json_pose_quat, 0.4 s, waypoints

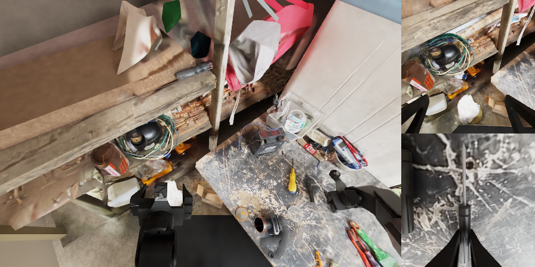R 337 -504 16, 3 0 -100, 14 -99 1, 12. L 329 126 290, 86 9 -50, 3 -99 -14, 99. Base. Camera 219 24 790, 49 1 -87, 0 -100 -1
{"right": {"position": [0.337, -0.504, 0.016], "rotation": [0.003, 0.998, 0.068, 0.017], "gripper": 0.012}, "left": {"position": [0.329, 0.126, 0.290], "rotation": [0.067, -0.866, 0.023, -0.494], "gripper": 0.099}, "base": [0.000, 0.000, 0.000]}

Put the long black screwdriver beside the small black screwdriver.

{"right": {"rotation": [0.004, 0.997, 0.070, 0.019], "gripper": 0.025}, "left": {"position": [0.329, 0.125, 0.290], "rotation": [0.066, -0.867, 0.026, -0.494]}}
